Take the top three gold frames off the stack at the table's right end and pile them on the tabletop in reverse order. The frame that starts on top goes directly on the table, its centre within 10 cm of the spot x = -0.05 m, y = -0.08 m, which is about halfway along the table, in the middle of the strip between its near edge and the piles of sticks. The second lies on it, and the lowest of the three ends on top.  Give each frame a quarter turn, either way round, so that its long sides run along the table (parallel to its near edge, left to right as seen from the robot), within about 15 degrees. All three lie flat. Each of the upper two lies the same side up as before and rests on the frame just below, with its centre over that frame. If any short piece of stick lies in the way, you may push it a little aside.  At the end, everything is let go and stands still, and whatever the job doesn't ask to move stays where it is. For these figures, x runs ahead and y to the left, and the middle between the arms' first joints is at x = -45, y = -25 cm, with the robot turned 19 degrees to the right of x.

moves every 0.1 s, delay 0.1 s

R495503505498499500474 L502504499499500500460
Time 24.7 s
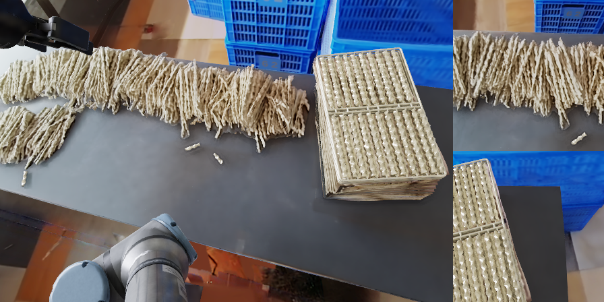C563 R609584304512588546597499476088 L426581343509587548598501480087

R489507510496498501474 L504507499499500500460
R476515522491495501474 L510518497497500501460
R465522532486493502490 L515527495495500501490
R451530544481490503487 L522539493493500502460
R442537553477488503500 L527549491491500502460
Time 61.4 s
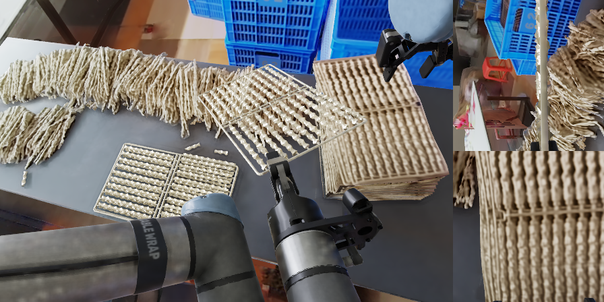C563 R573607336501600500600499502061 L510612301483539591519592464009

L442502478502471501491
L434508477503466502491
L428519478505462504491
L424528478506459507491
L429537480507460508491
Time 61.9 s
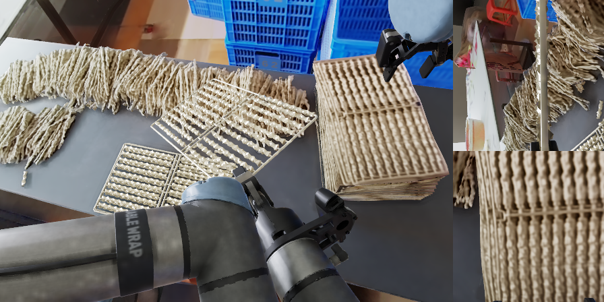C563 R573607336501600500600499502061 L494615295457538582527592472009

L437543482508463509491
L451554485507469509491
L463564488506473508491
L473576490505478508491
L478585491503481507491
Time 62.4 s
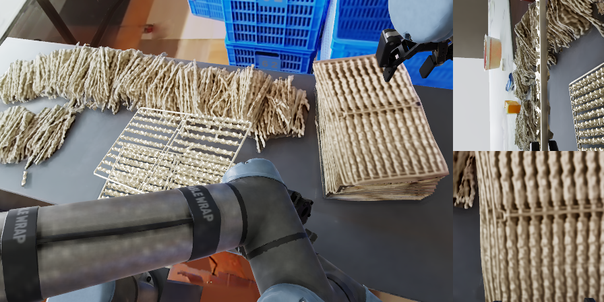C563 R573607336501600500600499502061 L478627291429529564527595487009

L484579493503485506491
L487570494502488505491
L491550496501492503491
L494532497501495502491
L496518498
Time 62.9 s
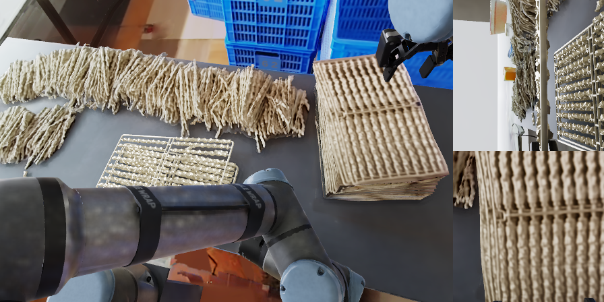C563 R573607336501600500600499502061 L472650288417522551522597494009

L497509499
L498504499
L499502499
hold
hold
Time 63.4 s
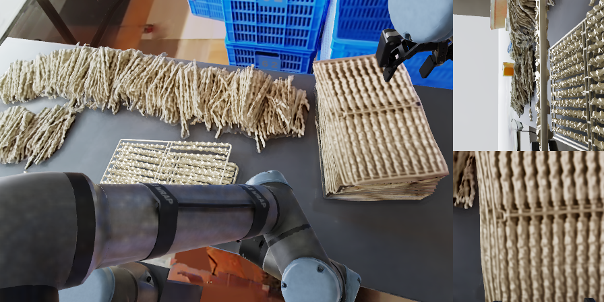C563 R573607336501600500600499502061 L472654288416521550522597495009

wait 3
L501507500
L501515500500501502491
L502527500
L502535500501500504491
L502536500500500500514
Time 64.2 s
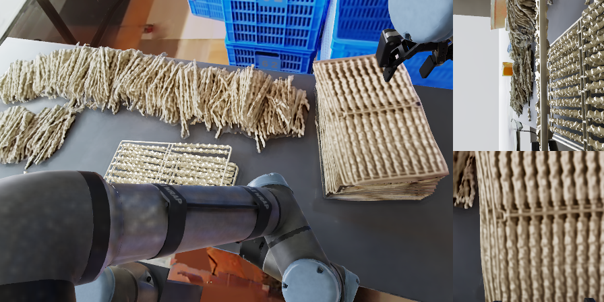C563 R573607336501600500600499502061 L472657288416520550521598495009

L501534500499500496508
L501530500497500490520
L500527500496500485520
L500524500495500480526
L500522501494500476516
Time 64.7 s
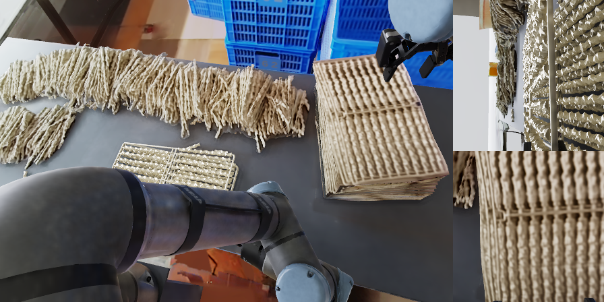C563 R573607336501600500600499502061 L472667288417526550526596493021

L500521501493500473514
L501520501493500471507
L501517501494500474500
L501513501495500478500
L511508498496500484500
